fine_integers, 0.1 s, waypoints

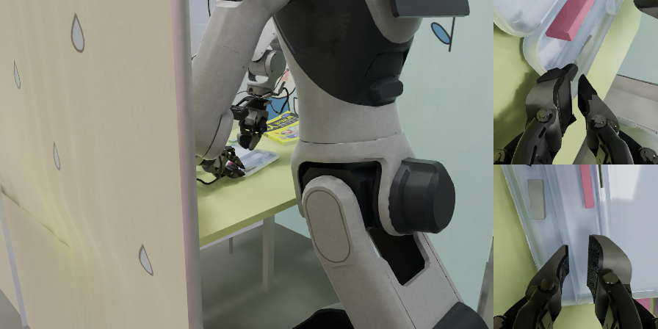R 324 -43 52, -3 31 -95, 100 10 0, 16. L 271 38 23, -9 -87 -49, -11 -48 87, 0. Camera -629 860 484, 68 -64 -35, -69 -73 0
32443,-4289,5241,-19441,-21403,-3031,1614,27079,3820,2252,20765,-1706,-278,0

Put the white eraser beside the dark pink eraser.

30119,-2666,5113,-19500,-21233,-3072,1622,26977,4035,1995,20826,-1641,-293,34
